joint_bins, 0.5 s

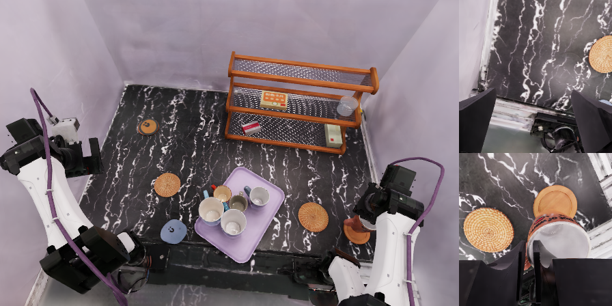R joints -23 54 48 -58 6 10, 172 -391 144, 36 -27 -89, -58 -82 1, 6. L joints 43 69 73 -66 14 24, 199 454 222, 49 13 -86, 27 -96 1, 89. Camera -93 7 893, 50 3 -86, 9 -100 1

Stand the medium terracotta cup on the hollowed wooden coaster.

113 124 103 150 120 114 0 128 128 128 128 128 128 255
